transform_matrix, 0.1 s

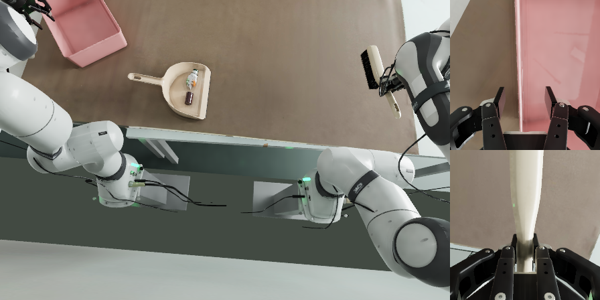R 268 -522 189, 0 0 -100, 19 -98 0, 21. L 495 704 122, 9 -12 -99, 57 -81 15, 54. Camera -163 -24 926, 25 1 -97, 8 -100 1
right matrix: 0.983 0.186 0.004 0.268 0.186 -0.983 0.003 -0.522 0.004 -0.002 -1.000 0.189; gripper: 0.021
left matrix: 0.815 0.572 0.095 0.495 0.580 -0.805 -0.123 0.704 0.006 0.155 -0.988 0.122; gripper: 0.054

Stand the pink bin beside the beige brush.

right matrix: 0.982 0.187 -0.004 0.266 0.187 -0.982 -0.002 -0.520 -0.004 0.001 -1.000 0.190; gripper: 0.000
left matrix: 0.814 0.572 0.096 0.495 0.580 -0.805 -0.124 0.705 0.006 0.156 -0.988 0.124
